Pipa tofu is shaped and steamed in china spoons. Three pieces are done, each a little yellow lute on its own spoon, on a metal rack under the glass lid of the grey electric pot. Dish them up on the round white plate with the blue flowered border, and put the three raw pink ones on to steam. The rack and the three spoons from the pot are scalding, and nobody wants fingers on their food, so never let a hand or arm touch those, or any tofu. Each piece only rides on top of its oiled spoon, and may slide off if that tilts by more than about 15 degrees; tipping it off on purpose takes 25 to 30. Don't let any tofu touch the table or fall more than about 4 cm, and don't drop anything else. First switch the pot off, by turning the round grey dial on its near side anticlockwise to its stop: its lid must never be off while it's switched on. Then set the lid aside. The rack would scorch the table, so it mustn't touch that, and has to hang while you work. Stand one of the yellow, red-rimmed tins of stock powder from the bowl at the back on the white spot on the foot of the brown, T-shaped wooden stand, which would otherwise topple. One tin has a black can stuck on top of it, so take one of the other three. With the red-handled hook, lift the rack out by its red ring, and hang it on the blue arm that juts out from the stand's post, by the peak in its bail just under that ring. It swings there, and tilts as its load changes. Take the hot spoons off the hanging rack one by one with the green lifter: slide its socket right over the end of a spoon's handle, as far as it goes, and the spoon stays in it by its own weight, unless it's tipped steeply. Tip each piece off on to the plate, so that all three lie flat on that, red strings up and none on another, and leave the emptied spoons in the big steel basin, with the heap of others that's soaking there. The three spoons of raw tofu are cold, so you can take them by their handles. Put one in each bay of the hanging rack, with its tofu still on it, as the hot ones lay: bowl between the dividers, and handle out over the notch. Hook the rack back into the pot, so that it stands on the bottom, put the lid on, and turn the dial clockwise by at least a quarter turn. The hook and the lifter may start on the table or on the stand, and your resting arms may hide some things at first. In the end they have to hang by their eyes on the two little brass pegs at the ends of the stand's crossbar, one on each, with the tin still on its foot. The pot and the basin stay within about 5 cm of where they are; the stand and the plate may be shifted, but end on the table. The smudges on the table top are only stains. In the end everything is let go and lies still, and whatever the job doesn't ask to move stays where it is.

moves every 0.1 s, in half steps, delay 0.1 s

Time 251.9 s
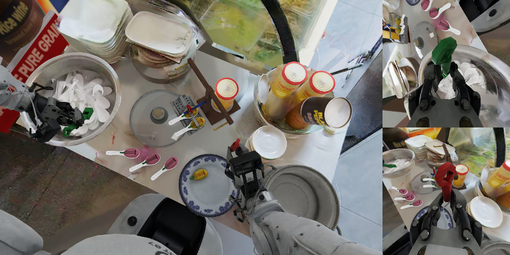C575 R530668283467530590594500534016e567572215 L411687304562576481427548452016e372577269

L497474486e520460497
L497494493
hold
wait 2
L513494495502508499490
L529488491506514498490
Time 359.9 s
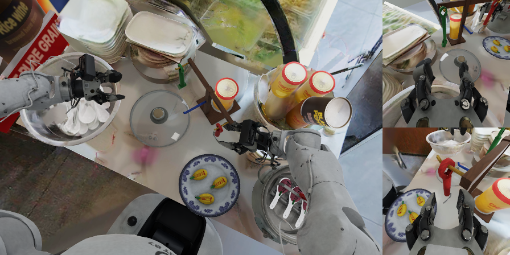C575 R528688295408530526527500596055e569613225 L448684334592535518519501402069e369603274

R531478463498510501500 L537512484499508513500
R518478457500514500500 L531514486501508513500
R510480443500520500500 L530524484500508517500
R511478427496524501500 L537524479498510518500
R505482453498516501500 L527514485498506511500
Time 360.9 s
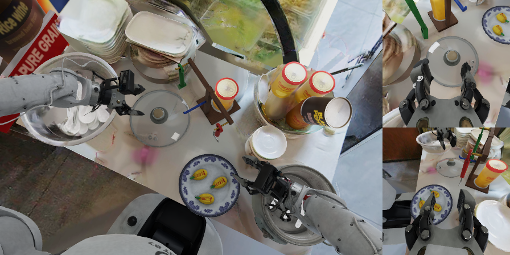C575 R536681268421531553556501583055e587588203 L462696325580560504504501400071e376601280

R514486443502522499500 L520530484498506516500
R515486428499524503500e533480419 L528530478497508514500
R510490453498516501500e525488441 L520520486499506509500
R509488456501516502500 L513514491500504506500
R514488441500520500500 L512516491498504507500
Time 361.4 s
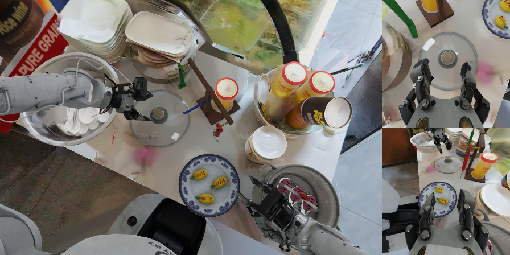C575 R540679256430531565568500573055e592584190 L466701323574568500500500400071e380601284

R515488428498524501500 L513518489499504509500
R508490454500516500500 L508512493500504506500
R510494453499516503500e510496447 L504504494
R516494442501522502500e510498436
R518496431499526503500
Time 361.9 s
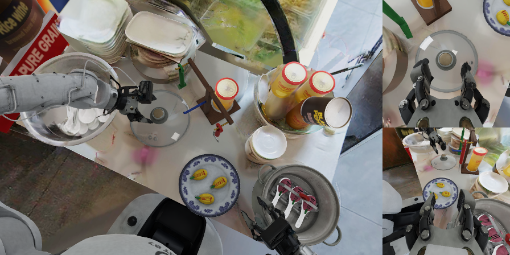C575 R543677242443531576580500561055e595581177 L468704321571571498498500400071e383601285

R510496453499516503500
R508504454502518499500
R512506442504526499500
R508508443501524502500
R504516455506528500500e513550439
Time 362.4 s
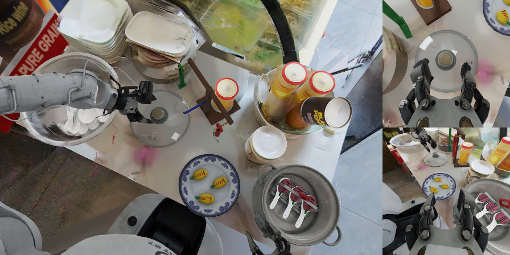C575 R547678227459530586590498544055e596584166 L468704321571571498497500400071e383601285

R502524461512534498500e515580417
R498530462508538499500
R499528468506538498500
R499526475503538497500
R500524478503538497500
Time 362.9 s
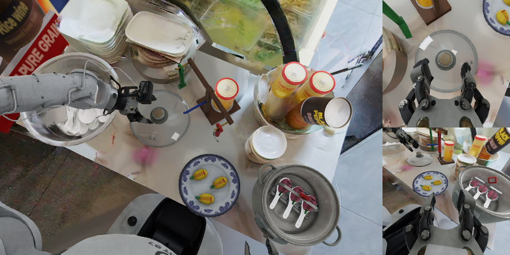C575 R548684219489524596599490514055e597603146 L468704321571571498497500400071e383601285

R502522482502540495500
R507526484502540495500
R510526488502540495500
R513528489502540493500
R512526493502540493500
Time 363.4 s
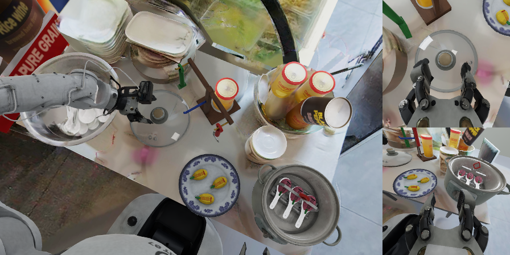C575 R550691214527521594596483476055e578625119 L468704321571571498497500400071e383601285

R515526494502540493500
R515526501503538492500
R520530497502538493500
R514520497500524496500
R510514498501518497500
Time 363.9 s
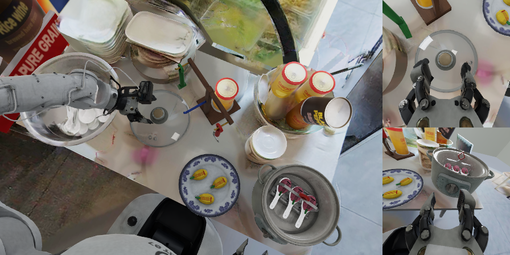C575 R552697214553517583584478450055e552640107 L468704321571571498497500400071e383601285

R511514500500518496500e420526492
R509516501500518496500e418526497
R510516498501518497500
R506510500502510499500
R506506504501510497500e446510504
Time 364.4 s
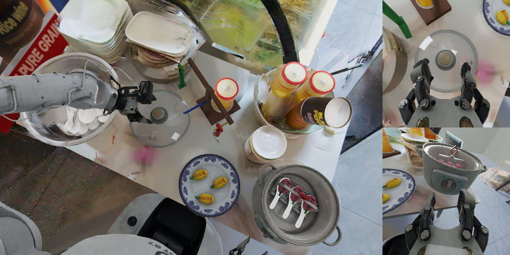C575 R554700214566514574575476438055e534646106 L468704321571571498497500400071e383601285

R505510502501512497500e427514507
R507512497499512498500
R504506499499506498500
Re484502502
Re487500501
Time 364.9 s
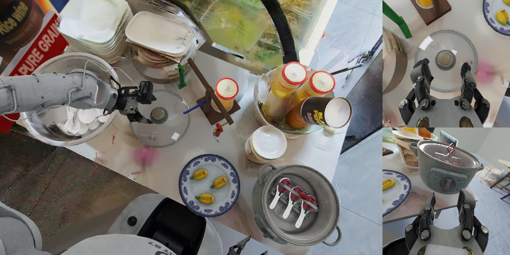C575 R555702214570512570570475434055e526648107 L468704321571571498497500400071e383602285

R503502497
hold
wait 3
L509512501
L516522502
L516524502498500501500
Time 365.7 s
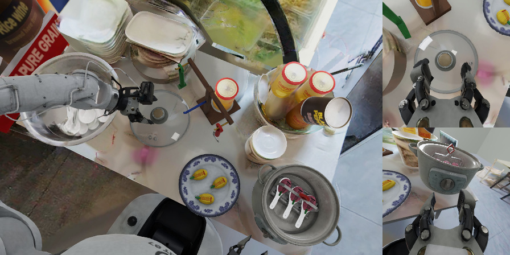C575 R555702214571512570570475433055e524648107 L469706321571571498497500400071e384602286

L508516503
L508512503
L508510503
L510510505
L508512505
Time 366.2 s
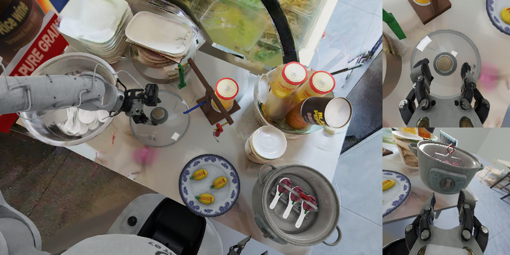C575 R555702214571512570570475433055e524648107 L471710321570571497497499400071e388604289

L508512503
L508510503
L506504504
L503500503
hold
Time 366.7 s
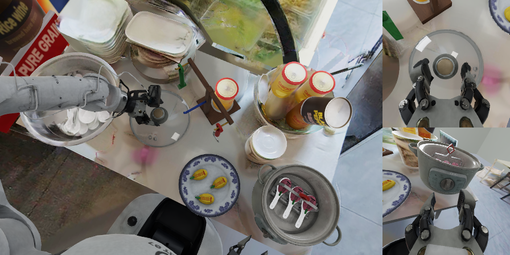C575 R555702214571512570570475433055e524648107 L473712321570571497497499400071e391605290

hold
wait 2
L501500502500498500460
L501500502498498501460
L500500500498500501460
L500500500500500500460
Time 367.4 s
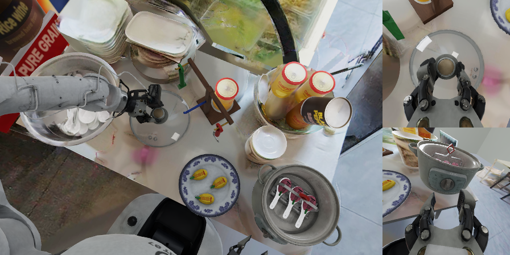C575 R555702214571512570570475433055e524648107 L473712321570571497498499400046e390605290

L500500500500500500460
L498500501500500500460
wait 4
L501484487
L503468475
L509460456
